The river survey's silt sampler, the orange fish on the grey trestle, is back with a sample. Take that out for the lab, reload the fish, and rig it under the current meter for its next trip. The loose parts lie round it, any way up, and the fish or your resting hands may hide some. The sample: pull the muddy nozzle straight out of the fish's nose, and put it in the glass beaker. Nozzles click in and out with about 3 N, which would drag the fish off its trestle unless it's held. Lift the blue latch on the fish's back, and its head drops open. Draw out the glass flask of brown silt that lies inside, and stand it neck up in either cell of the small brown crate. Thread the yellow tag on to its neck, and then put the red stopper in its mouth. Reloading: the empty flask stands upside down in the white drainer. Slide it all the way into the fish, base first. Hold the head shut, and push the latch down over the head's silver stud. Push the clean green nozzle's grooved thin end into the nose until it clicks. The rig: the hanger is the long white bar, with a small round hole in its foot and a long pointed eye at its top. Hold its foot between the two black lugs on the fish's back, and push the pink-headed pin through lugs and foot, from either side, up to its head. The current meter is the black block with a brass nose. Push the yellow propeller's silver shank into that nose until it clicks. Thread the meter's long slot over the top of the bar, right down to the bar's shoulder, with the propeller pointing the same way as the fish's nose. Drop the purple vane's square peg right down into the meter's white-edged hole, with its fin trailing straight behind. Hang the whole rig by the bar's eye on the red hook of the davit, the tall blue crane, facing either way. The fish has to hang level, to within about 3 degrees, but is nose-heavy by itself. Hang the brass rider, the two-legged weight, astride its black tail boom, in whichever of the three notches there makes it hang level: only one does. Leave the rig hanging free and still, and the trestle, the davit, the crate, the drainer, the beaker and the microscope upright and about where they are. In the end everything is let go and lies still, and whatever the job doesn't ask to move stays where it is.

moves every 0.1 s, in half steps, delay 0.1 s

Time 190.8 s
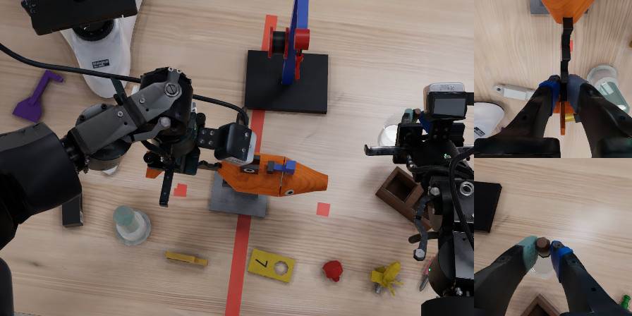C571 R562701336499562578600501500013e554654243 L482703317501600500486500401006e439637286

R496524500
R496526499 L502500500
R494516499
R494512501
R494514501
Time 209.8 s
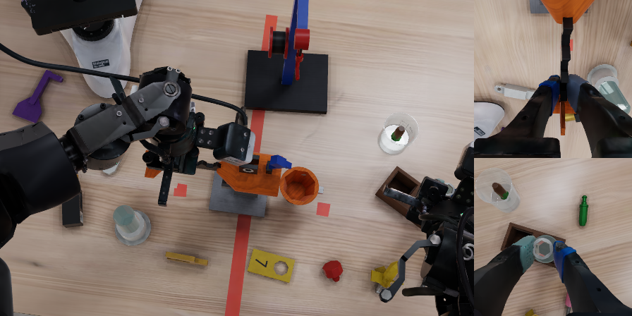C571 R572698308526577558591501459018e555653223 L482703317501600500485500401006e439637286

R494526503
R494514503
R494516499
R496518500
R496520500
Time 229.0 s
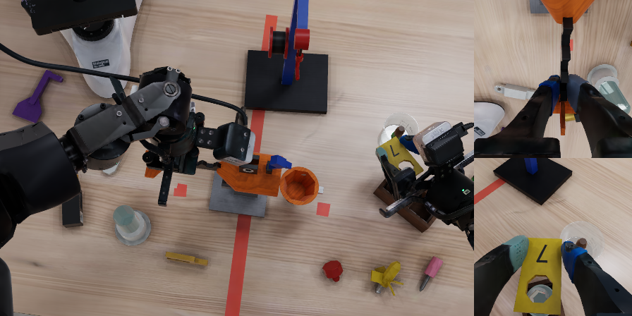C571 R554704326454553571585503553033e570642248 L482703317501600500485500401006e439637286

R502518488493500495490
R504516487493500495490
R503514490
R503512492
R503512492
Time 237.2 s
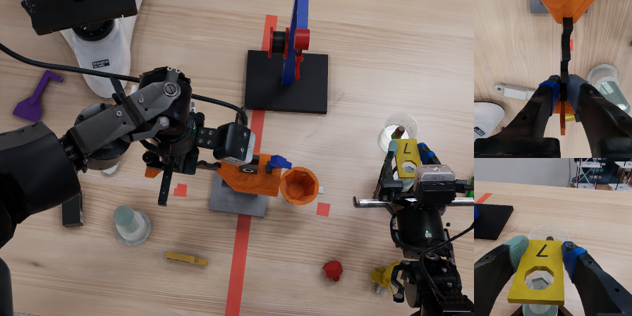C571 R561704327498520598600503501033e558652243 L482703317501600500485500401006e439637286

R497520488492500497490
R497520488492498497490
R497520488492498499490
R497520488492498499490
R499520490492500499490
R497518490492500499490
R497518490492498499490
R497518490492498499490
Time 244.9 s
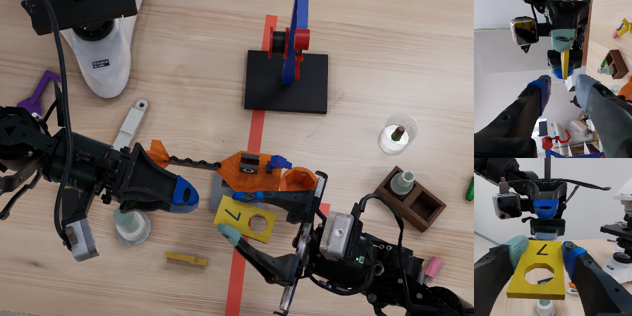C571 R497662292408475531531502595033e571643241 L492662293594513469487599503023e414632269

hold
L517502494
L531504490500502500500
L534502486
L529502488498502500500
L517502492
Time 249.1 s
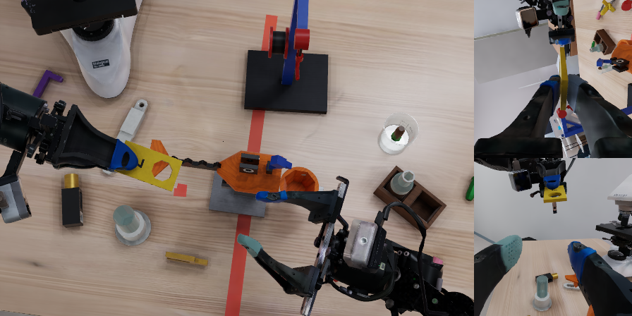C571 R506663290408474531532500595046e573641240 L473656300587539470467591524004e409623266

R509508495 L432578486518512566496
R466502534508502485500 L482556520526502543496
R433502573516506470500 L527532557535492520496
R419486595524508469505 L558514579539488503496
R417482595526508468505 L565506585538488495496
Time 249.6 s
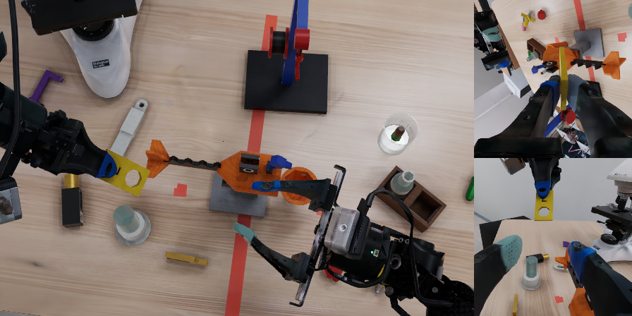C571 R498668300406493534535488593048e570642244 L470670308568572485438567542004e409622267

R417488593526506465505 L553500570530490494496
R417488593526506465500 L535498552522490495496
R447482559518504482500 L514498531512494499496
R474482521508500499500 L502498514
R492492503 L495498509
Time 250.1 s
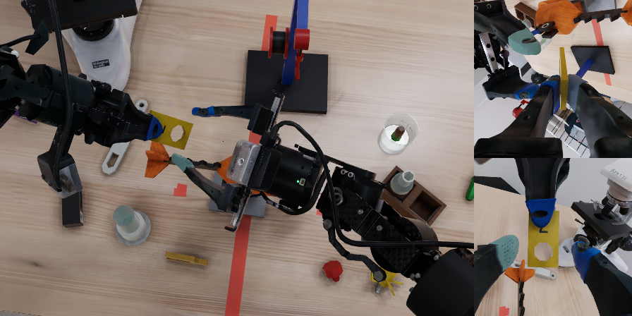C571 R484667316408509539534467588053e563645255 L480671317571571500439562549004e413625272

L495498507
L495498507
L495498507
L495498505
L497498504
hold
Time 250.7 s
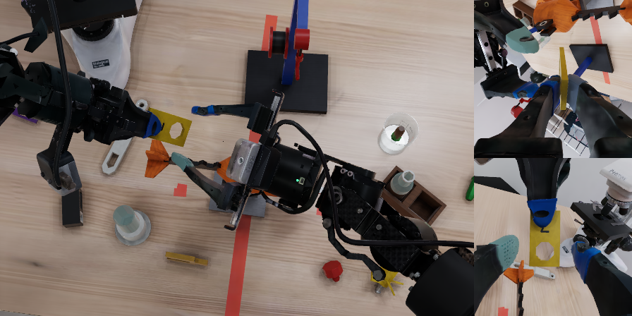C571 R484667316408509539534467588053e562645255 L479670318571571500438562549004e413625272

hold
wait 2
R484500504500498500500
R473500509500496500500
R467498510
R471498508500496500500
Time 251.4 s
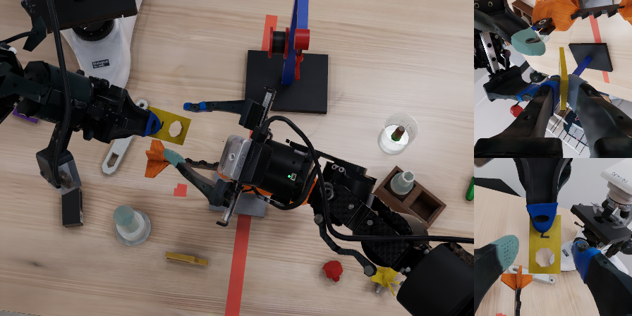C571 R481666318408508539534466588053e560646256 L479670318571571501438561549004e413625272

R482500502
R486500502
R486504504
R484502504
R482502504
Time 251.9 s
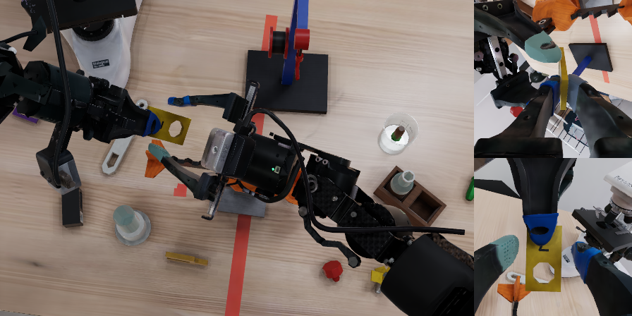C571 R477666319408508538533466588053e557647259 L479670318571571501438561549004e413625272

R484502504
R486502502
R492500501500498500460
R496500500500498500460
R500502500500498498461
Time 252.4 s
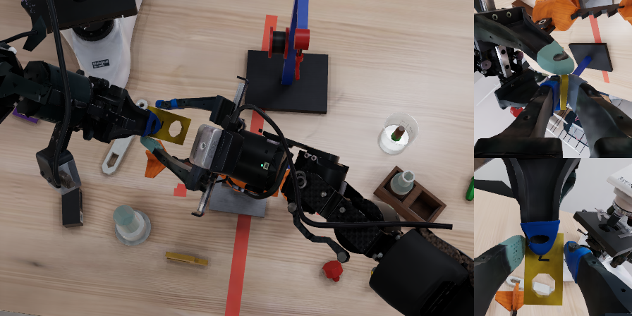C571 R474667320408508537533466588033e555647260 L479670318571571501438561549004e413625272

R500502498500498498467
R500502498500500500467
R500502498500500500467
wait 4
L500500498500500500514
L500500498500500500514
L502500498500500500510
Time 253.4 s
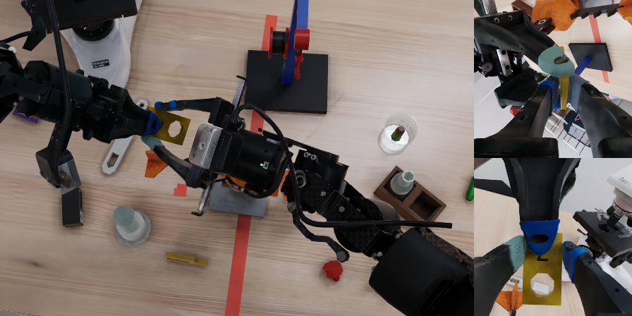C571 R474667320407508537532466588033e555647260 L479670318571571501438561549016e413625272

hold
hold
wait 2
L484486500
L468470498
L460460501
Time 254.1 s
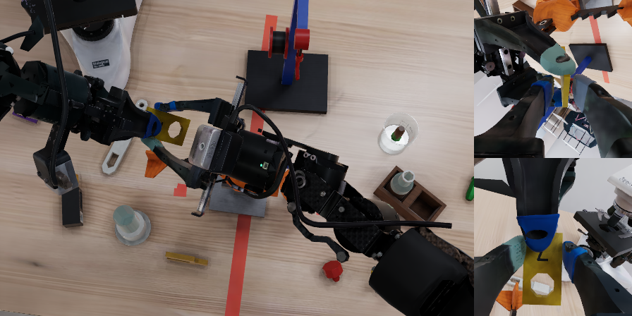C571 R474667320407508537532466588033e555647260 L476668318570571501438561548017e412624271

L464458500
L466464502
L464466504
R526500497493512491490 L476480501489492493500
R552500494486524482490 L483494496478482489500
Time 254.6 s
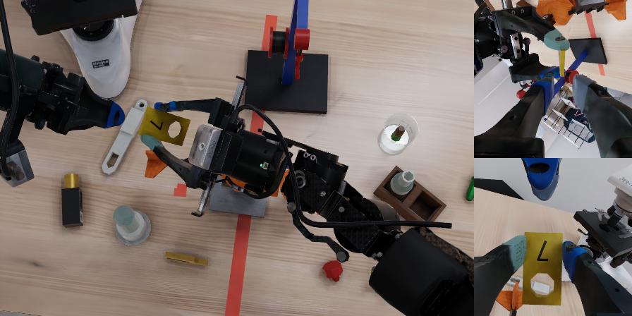C571 R475667320409512539534467588033e558646258 L469659318572569500439564546017e408620268

R593500484480538470490 L483502490461472481500
R620506479475550459490 L478504487451466476500
R634506473472554457490 L474508487444462475500
R634508473471554459490 L476508485442460471500
R633528483477544481490e543468438 L474510485442458471500
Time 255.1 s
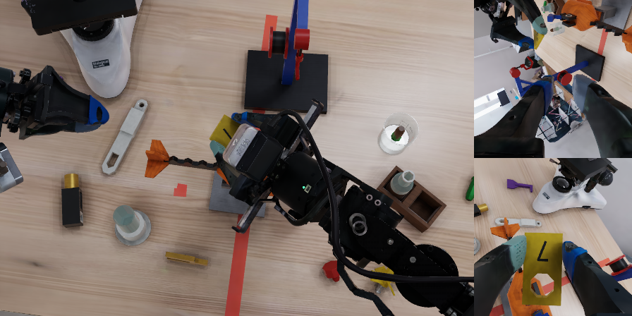C571 R503669317443550565560471575033e571641245 L465658315587549498451587496017e407620264

R630544496488532500490e534470437 L474510485440460473500
R633574501488526514490 L474510485440460471500
R631584504491520521490 L476508483442460471500
R630584508493520523490 L475510481440460473500
R626582508493522523490 L477508481440462471500
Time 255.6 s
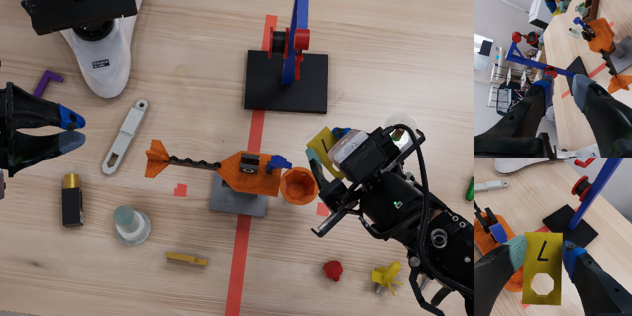C571 R532681318449545573577485562033e577636236 L460658312596524513489578439017e404618258

R616574510495520523490 L479508480442462469500
R606566513497518523490 L479510480440462471500
R582550512498514518490 L479510478440464471500
R558534513500510512490 L481510478442464471500
R523516509501504506490 L481510480444464473500
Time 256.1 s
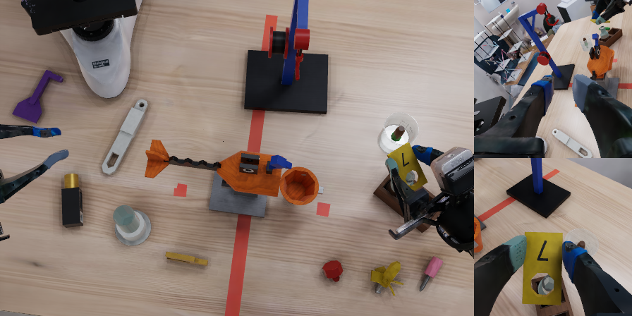C571 R556695320452540578585500552033e574639238 L455658310593510536529539413017e402614253

R505506507 L483508480446468472500
R497498504 L488506483459476479500
R496498500 L492506487472484487500
R496498500 L497502492485492494500
L499502494
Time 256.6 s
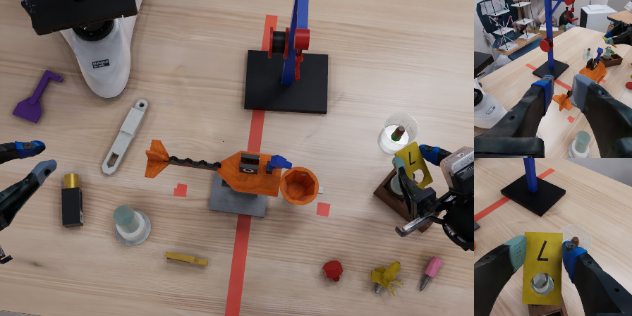C571 R558696320452539579586501551033e573641240 L451659308584509553553501416017e401608251

hold
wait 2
R498506498
R498512496502500502490
R495516495
R497518494500500504490
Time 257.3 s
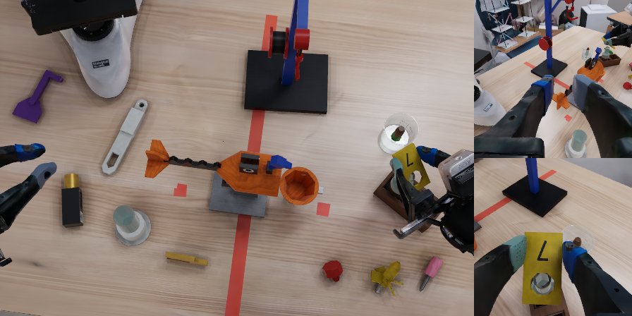C571 R557698320452537579586501552033e572642240 L451659307584510553554499416017e401607251

R492510503
R491506509
R490500515
R492502515
R495504511491500493490
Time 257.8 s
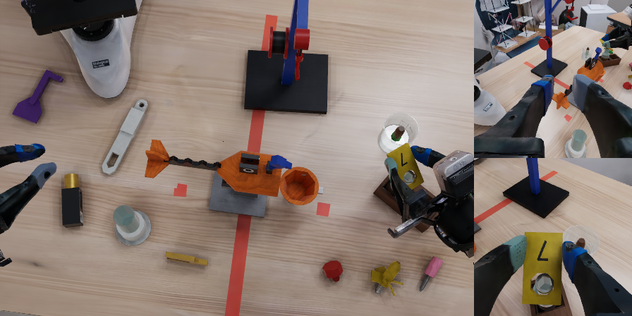C571 R556699321451536580586502552033e571643242 L451659307584510553554499416017e401607251

R499506506482500488490e518480502
R499502506480500486490e521476503
R503502508480498484490
R501500510480500486490
R499502508480500486490
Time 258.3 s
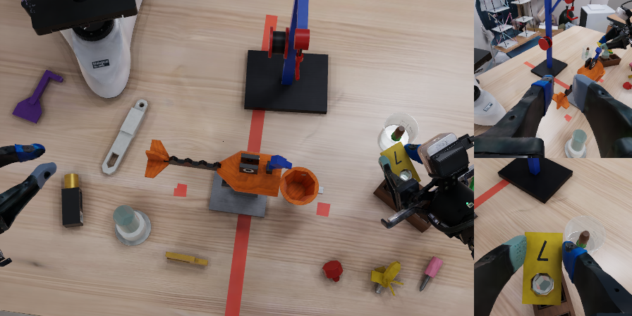C571 R555702323456556571586503551033e573640243 L451659307584510553554499416017e401607251

R499504506482498486490
R500506504482500486490
R499506504480500488490
R495506505483498490490
R495506507482500488490
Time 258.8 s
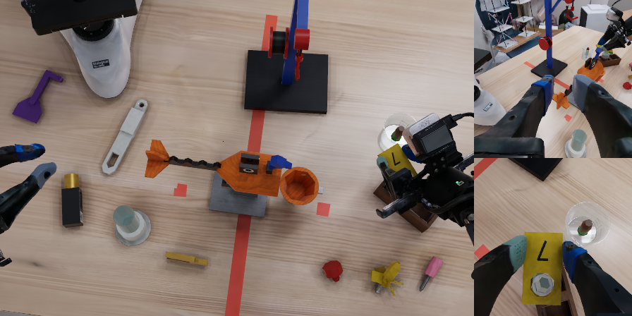C571 R555705323464573559586502551033e573639246 L451659307584510553554499416017e401607251

R493506507482500488490
R493506507489498493490
R497508504
R502510500496500499490
R503514496
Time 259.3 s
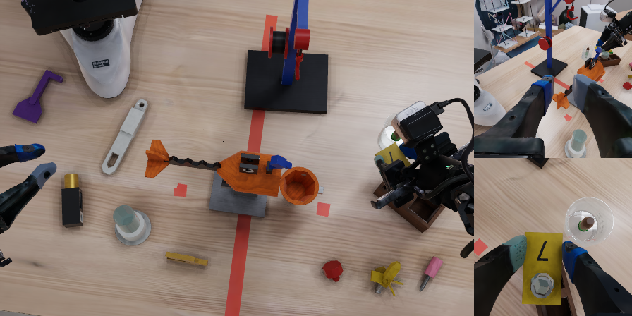C571 R554707323468579552586502551033e572639249 L451659307584510553554499416017e401607251

R500514498496500499490
R500512496
R498504500
hold
hold
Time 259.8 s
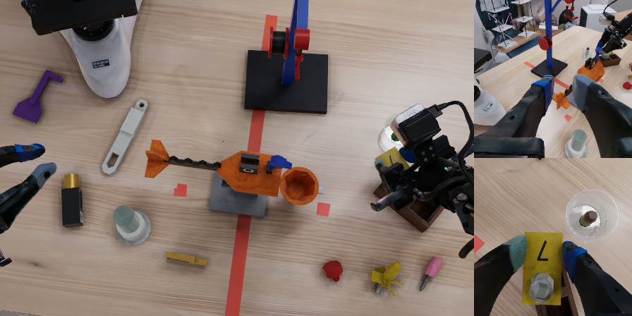C571 R555709323469581550586502550033e572639249 L451659307584510553554499416017e401607251

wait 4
R500502500500500500514
R500502500500500500511
R498500500500500500509
hold
hold
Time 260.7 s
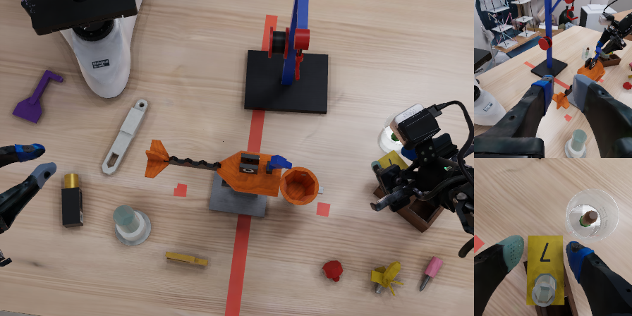C571 R555710323469581550586502551043e572639249 L451659307584510553554499416017e401607251

hold
R510478485
R521456471
R532448466
R536452463
R504462467496498484500
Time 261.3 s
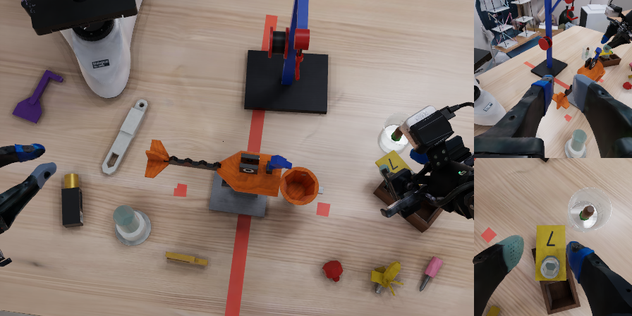C571 R556702319467580550586503552043e576635245 L451659307584510553554499416017e401607251

R478472470492492471500
R440480455482492472505
R425490435473498475505
R422512409463512491500
R426530392456526501500
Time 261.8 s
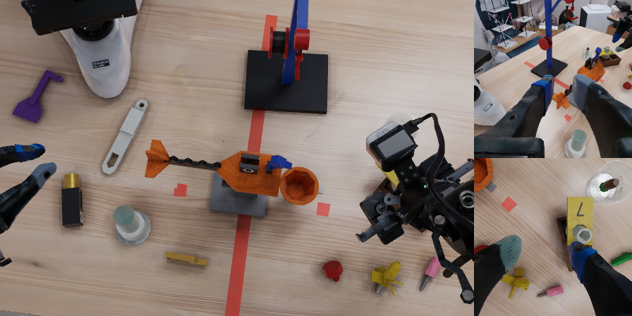C571 R547698304488594533587494549047e578633242 L451659307584510553554499416017e401607251

R439552399455520496500
R447562418458510489500
R455554447468504490500e456550518
R465544464477500491500e460540517
R478524483488500498500
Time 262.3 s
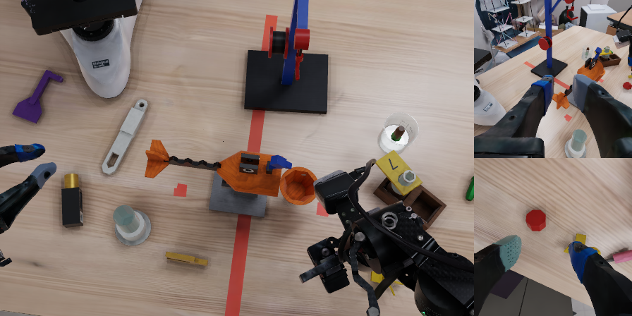C571 R537710286499600502592500540047e572640244 L451659307584510553554499416017e401607251

R489510493
hold
hold
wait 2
R498520500
R496536500500498500500
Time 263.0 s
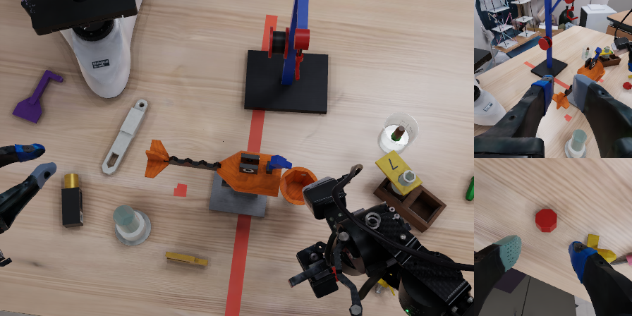C571 R536713286499600500592501540047e569643246 L451659307584510553554499416017e401607251

R494534499
R494530497
R494526499500498500500
R494524499
R494520499
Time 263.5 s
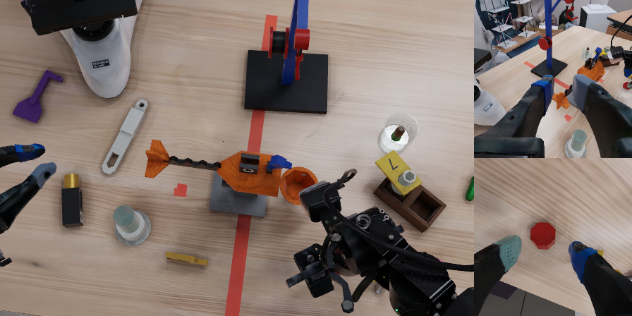C571 R535720286499600500591500541047e567645246 L451659307584510553554499416017e401607251

R498510498
R498510496
R498514498
R498516498
R496514499
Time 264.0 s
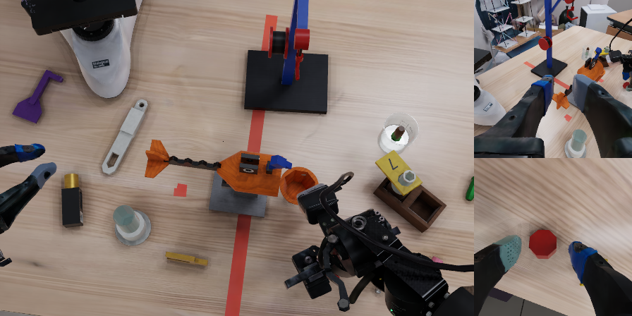C571 R535723286499600500591500541047e565646247 L451659307584510553554499416017e401607251

R496510499
R498504496
R498502496
hold
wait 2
R498500498500498500460
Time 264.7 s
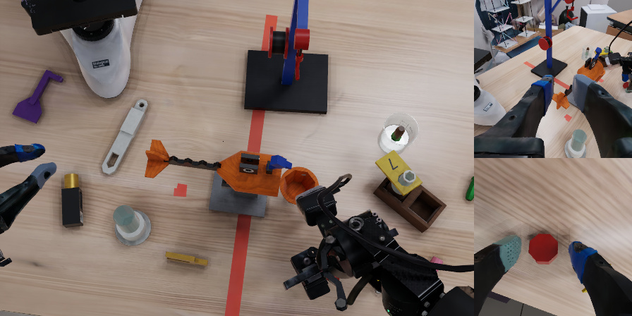C571 R535724286499600500591501541047e565647247 L451659307584510553554499416017e401607251

R500500500500498500460
R500500500500498500466
R500500500500500500476
R500500502500500500476
R500500502500500500476
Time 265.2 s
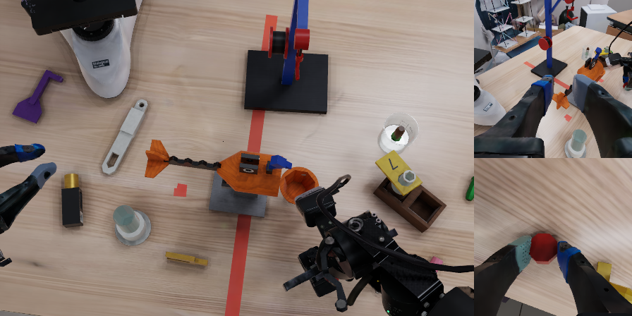C571 R534724286499600500591501542024e565647247 L451659307584510553554499416017e401607251

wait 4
R502486502
R504472503
R503448506502502500490
R509434507
R528432529526512501490
R552438548549522502490
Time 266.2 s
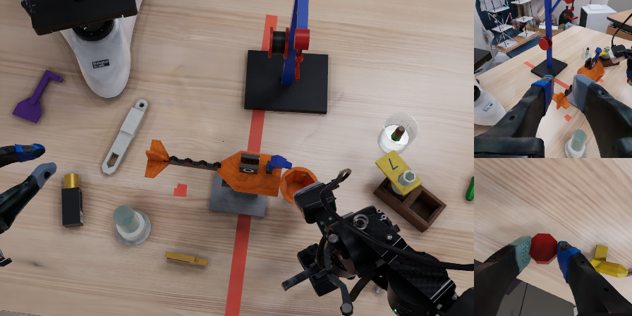C571 R534713288497600506591500540024e569643244 L451659307584510553554499416017e401607251

R575440553561530502490
R583442550565532502490
R587446550567534502490
R587450548565534502490
R573476549543536509490e487514459
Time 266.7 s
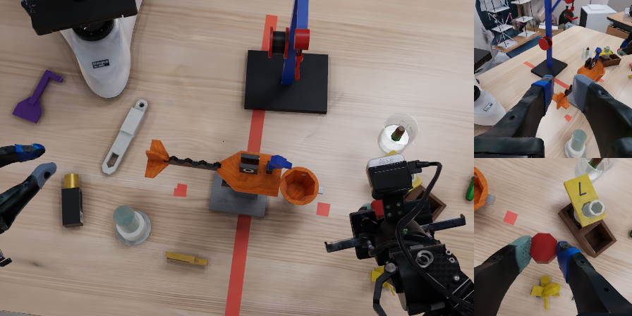C571 R550698304501580560599489513024e577636233 L451659307584510553554499416017e401607251

R557500553526538517490e469540482
R536516548513534521490
R519524540502526520490
R512508529501514510490
R506496515502506502490
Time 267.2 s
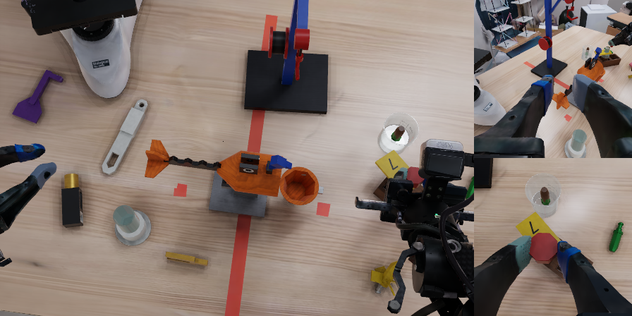C571 R561699315510570570599501484024e573641230 L451659307584510553554499416017e401607251

R503496506
R502496504
R504496503
R504496503
R504498501
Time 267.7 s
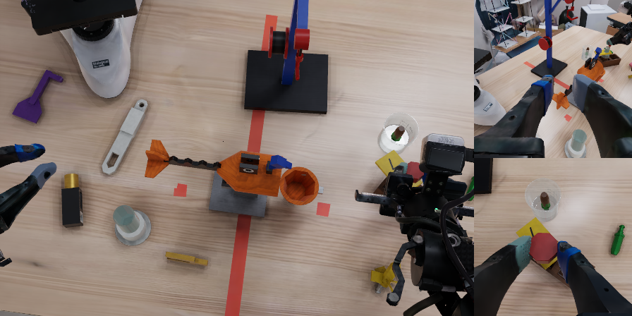C571 R561698315510570571599502484024e572642231 L451659307584510553554499416017e401607251

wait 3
R502502500508502499490
R502504500516502498490
R498510496518500500490
R495514493518500500490
R497512492510500501490
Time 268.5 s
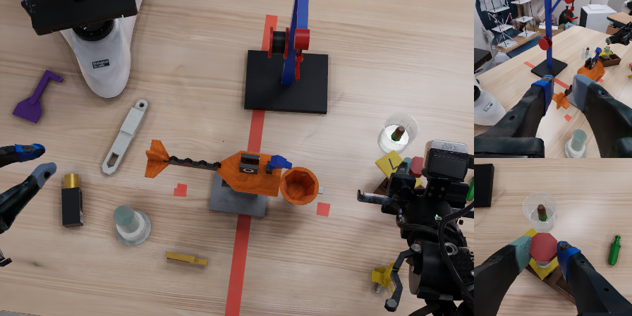C571 R562697317513558580599502483024e571644229 L451659307584510553554499416017e401607251

R495510493
R496502499
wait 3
R496502500
R494504503
R496504502
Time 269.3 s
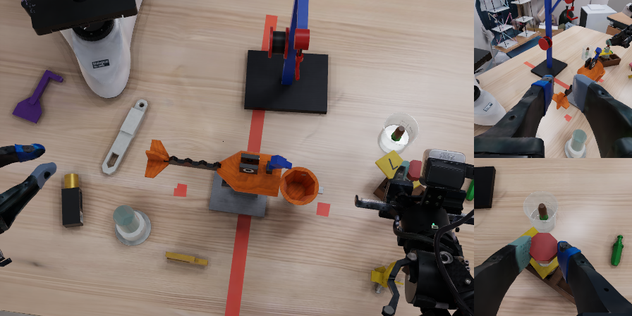C571 R561699316512558580599503483024e569645228 L451659307584510553554499416017e401607251

hold
R498504500
R498510500
R498514500
R498516500
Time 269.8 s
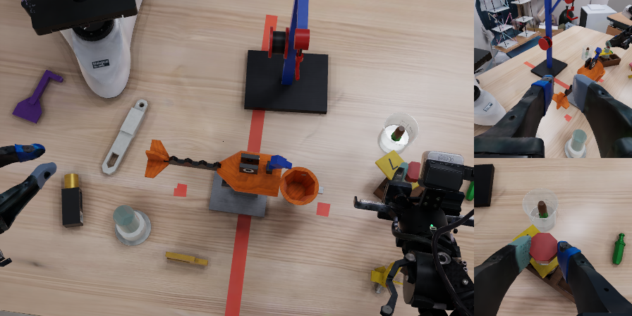C571 R562700316512558580598503483024e569645228 L451659307584510553554499416017e401607251

R498514500
R498514500
R498508500
R498504502
R498504500
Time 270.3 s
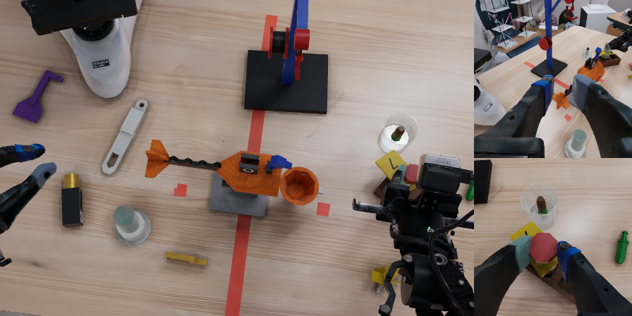C571 R562703316512558581598503483024e568646229 L451659307584510553554499416017e401607251

R496502500
R496504499
R496502499
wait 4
R500502498500498498514 L504522498499504504505
R500502498500498498511 L505544493495506511505
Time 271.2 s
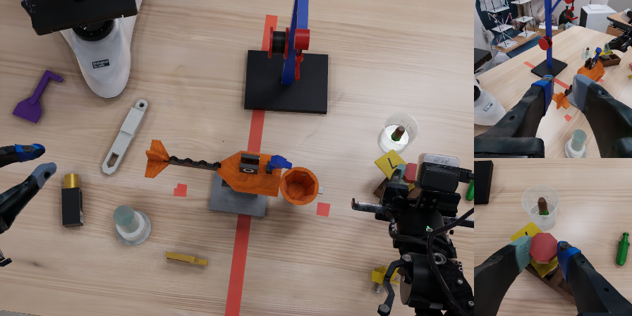C571 R561703316512558581599502484026e568646228 L451660307584511553553499415019e402609251

R499484478500500498508 L510576487490510519511
R501466458 L512596482489512524509
R498462448 L516610480487514526515
R501466445 L515614478485514528511
R499462458508488501500 L514606480487512526514
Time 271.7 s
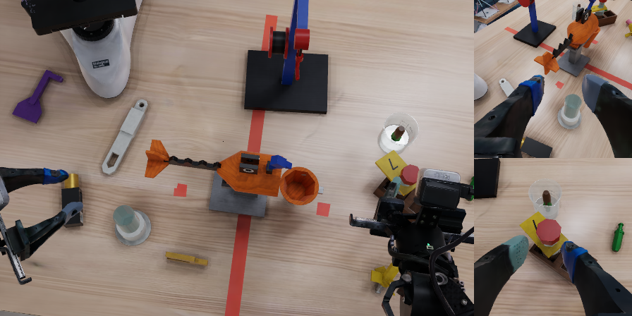C571 R559697308512558580599503484034e572640223 L455685302584535541543500410040e403619253

R499456472514476502500e526454463 L512600482487512524509e520560501
R502436468523460503500e538426465 L508576487490510517508e518548500
R503416459531448506500 L505552493494504513500
R507412447532442502500 L501528496497504506500
R505414443532438502500 L500508500
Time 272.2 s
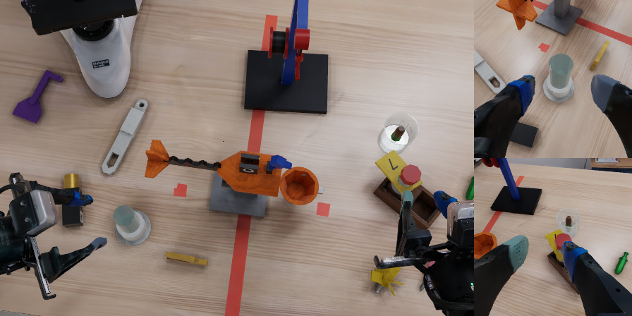C571 R557677301476533591597510522034e580624219 L456703298581550531536499407052e407629254

R503424443526440501500
R501430447524444501500
R495448460518454500500
R496468470510464499500
R496484484504480500500
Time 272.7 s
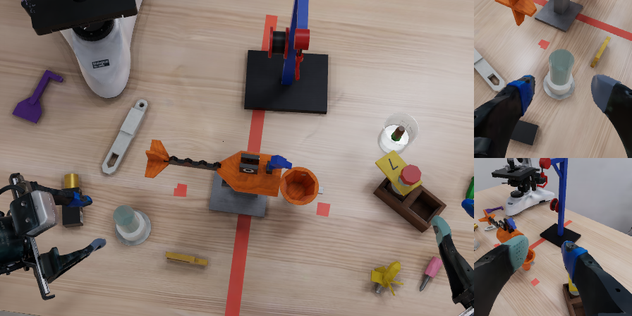C571 R557660291442512580581503558034e587605229 L456703298581550531536499407052e407629254

R500498496500492498500
hold
hold
hold
R498496500
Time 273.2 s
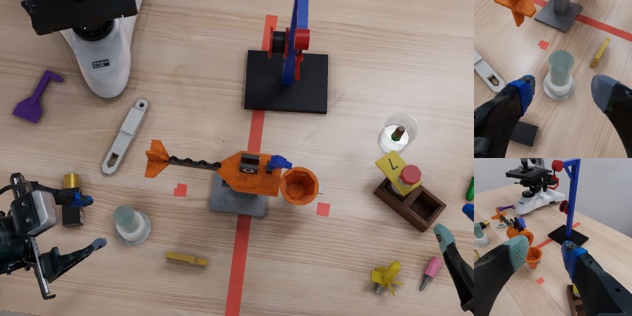C571 R557659290437512577578502563034e587603232 L456703298581550531536499407052e408630255

L513512504
L523524507
L525524507
L515520508
L507514507500500500500
L507510505
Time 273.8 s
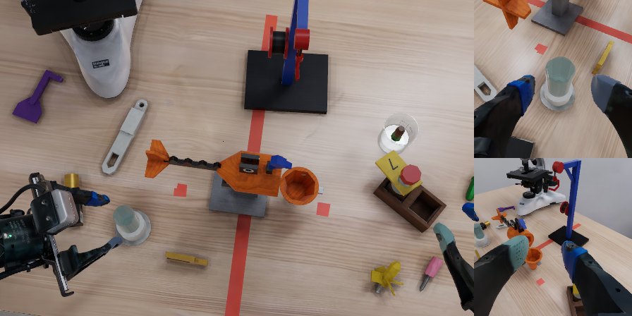C571 R557659290437511577577502564034e587602233 L462707300582549530536498407052e410635256

L509510505
L511510505
L511510505
L509510505
L506508503
